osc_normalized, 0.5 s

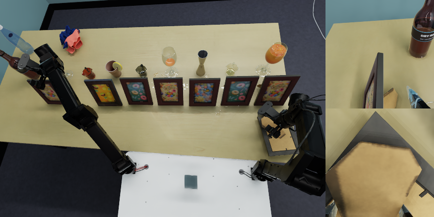R 208 -379 47, 0 4 -100, 70 -71 -3, 57. L 399 754 228, -6 89 -45, 99 1 -11, 86. Camera -14 11 943, 33 14 -93, 5 -99 -13

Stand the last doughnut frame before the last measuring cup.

[0.056, 0.268, 0.281, 0.086, 0.065, -0.137, 0.65, -0.084, -0.304, 0.153, -0.138, -0.023, -0.235, -0.96]
